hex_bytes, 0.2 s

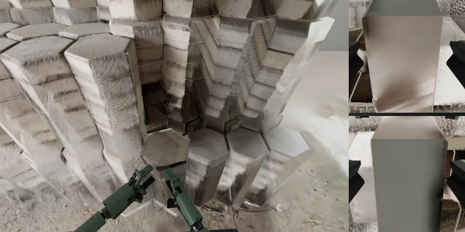R -29 604 332, -50 -1 87, 0 -100 -1, 74. L -88 602 344, 69 1 73, -1 100 0, 74. Base. Head -4 42. Camera 1151, 0 66 75, 100 0 0

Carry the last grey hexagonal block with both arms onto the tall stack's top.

7FF8047CC8008008000068068067D1800800800004800800800800800
